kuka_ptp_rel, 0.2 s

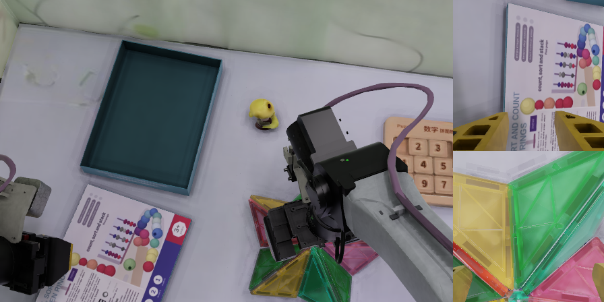R joints 26 94 57 -52 -1 4, 241 -108 43, 0 2 -100, 38 -93 -2, 92. L joints 34 60 31 -54 31 36, 174 245 64, 36 -38 -85, -14 -93 35, 35. Camera 56 -2 817, 35 4 -94, 11 -99 0

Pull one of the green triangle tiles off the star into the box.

R: PTP_REL {A1 -0.08, A2 0.10, A3 0.08, A4 -0.02, A5 0.05, A6 -0.13}
R: GRIP(92.1)
L: GRIP(33.9)
